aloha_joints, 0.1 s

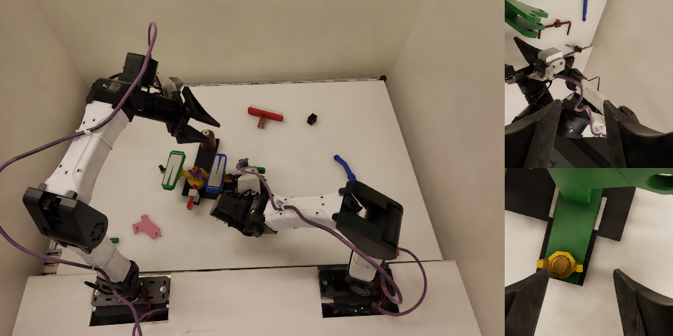R joints 68 98 56 -26 38 54, 207 -17 55, 69 4 -73, 9 -100 2, 69. L joints -17 97 104 -65 45 -54, 306 67 322, 15 -79 -60, 32 -53 78, 46. Camera -169 -24 945, 51 -1 -86, -4 -100 -1
[-0.298, 1.691, 1.814, -1.133, 0.788, -0.941, 0.55, 1.182, 1.710, 0.982, -0.455, 0.671, 0.949, 0.84]

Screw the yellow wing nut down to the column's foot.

[-0.298, 1.691, 1.814, -1.133, 0.788, -0.941, 0.56, 1.090, 1.603, 0.818, -0.070, 0.335, 0.355, 0.82]
